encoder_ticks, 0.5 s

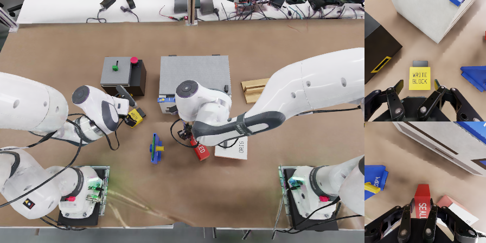R joints 38 25 30 -115 -9 128 47, 197 -5 105, -18 -10 -98, 44 -90 1, 44. L joints -38 3 -5 -162 -67 179 71, 316 320 59, 15 -18 -97, -77 -64 0, 85. Camera -14 35 938, 32 2 -95, 0 -100 -2
2481,2338,2392,738,1941,3509,2583,44,1613,2080,1986,202,1289,4081,2859,85

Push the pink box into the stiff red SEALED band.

2471,2228,2426,733,2010,3414,2602,4,1612,2073,1987,199,1298,4079,2850,85
